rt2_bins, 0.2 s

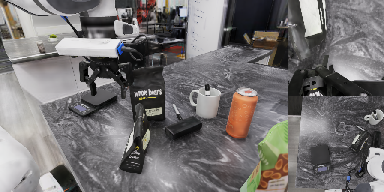R 292 10 162, -2 2 -100, -48 88 3, 88. Camera 32 -371 394, 65 60 -46, 66 -75 -4

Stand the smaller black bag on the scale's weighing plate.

0 125 106 127 128 128 135 1
